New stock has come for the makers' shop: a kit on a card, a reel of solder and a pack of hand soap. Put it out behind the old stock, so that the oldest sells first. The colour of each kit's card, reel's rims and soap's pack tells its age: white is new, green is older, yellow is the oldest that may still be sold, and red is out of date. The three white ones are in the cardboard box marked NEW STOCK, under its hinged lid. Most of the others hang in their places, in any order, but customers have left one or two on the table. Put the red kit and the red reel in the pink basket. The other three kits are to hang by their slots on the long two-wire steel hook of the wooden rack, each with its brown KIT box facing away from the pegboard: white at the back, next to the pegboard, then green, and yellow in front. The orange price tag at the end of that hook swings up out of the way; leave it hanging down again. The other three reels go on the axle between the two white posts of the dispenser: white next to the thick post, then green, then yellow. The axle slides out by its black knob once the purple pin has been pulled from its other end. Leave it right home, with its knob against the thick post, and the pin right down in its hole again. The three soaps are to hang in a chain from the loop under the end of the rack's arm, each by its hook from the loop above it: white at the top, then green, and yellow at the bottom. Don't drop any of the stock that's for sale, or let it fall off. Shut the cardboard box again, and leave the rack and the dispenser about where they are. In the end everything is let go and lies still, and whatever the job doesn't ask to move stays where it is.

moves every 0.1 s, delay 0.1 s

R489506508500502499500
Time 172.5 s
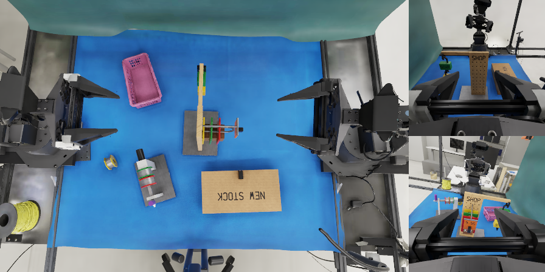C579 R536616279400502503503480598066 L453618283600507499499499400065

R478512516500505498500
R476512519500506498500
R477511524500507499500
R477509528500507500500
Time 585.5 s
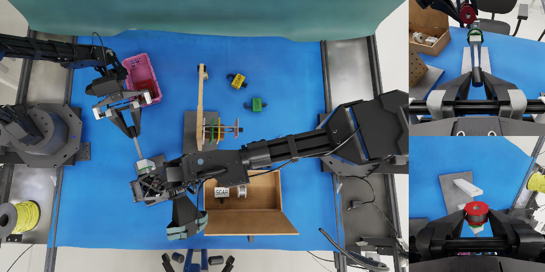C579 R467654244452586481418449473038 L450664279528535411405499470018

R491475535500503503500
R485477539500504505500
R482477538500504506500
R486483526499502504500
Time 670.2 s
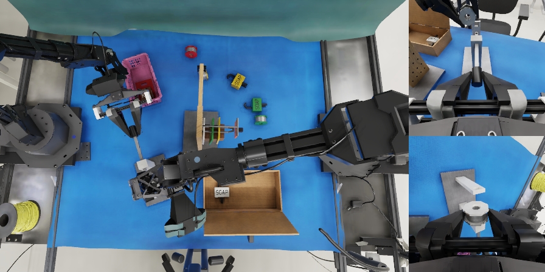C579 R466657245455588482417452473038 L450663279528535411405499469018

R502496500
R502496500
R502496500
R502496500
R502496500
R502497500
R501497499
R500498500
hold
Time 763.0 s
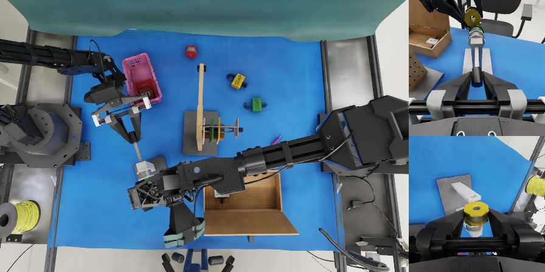C579 R465657240453586481418449473038 L450664275531535412406501467018

R505502510
R502503509
R499503506
R498504505
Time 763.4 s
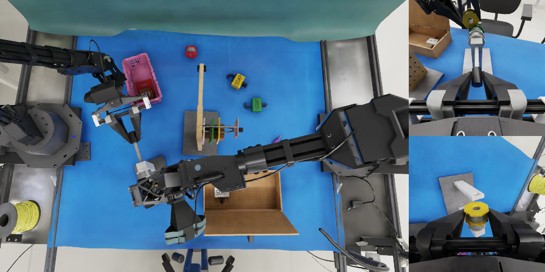C579 R465658241453587482418450474038 L450664275531535412406501467018

R497505503
R496507502
R496505501
R496506502
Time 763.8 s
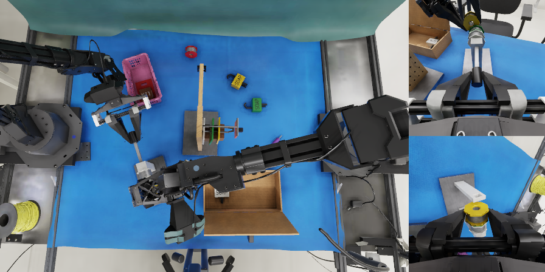C579 R465660241454587482417451473038 L450664275531535412406501467018

R495506501
R495505501
R496505501
R496506502
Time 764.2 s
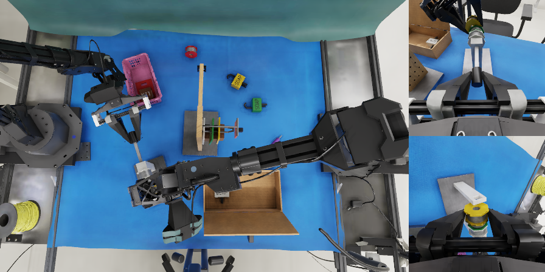C579 R464662241454587482417451473038 L450664275531535412406501467018

R496505502
R496505500
R495505500
R496504500
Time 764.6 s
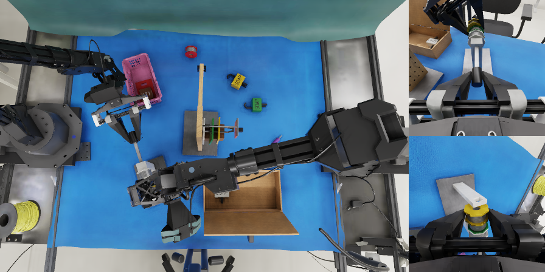C579 R463665241454587482417451474038 L450664275531535412406501467018

R498503501
hold
hold
hold
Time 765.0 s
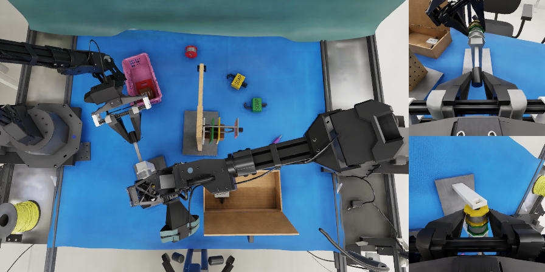C579 R462665241454587482417450474038 L450664275531535412406501467018

hold
hold
R499500500
R499499498
R499498499
R500499498
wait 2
R501499496500499499490
R501498494
R501498494
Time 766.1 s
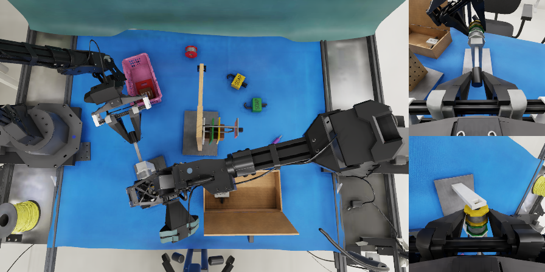C579 R462665240454587482417451473038 L450664275531535412406501467018

R500499496
R500499499
R500500502
R500500502
